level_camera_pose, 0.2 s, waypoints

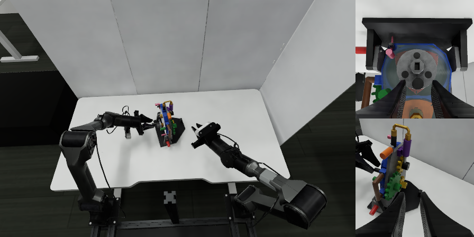R 64 730 440, -53 33 78, 79 -12 59, 17. L -163 853 540, 79 57 24, -30 0 95, 30. Camera 970, -2 83 56, 100 2 0
R516682360447533578579488559017 L459713385579557524470500595030

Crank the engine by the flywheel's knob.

R516683360446532578579488560017 L458711384578559523471501596031
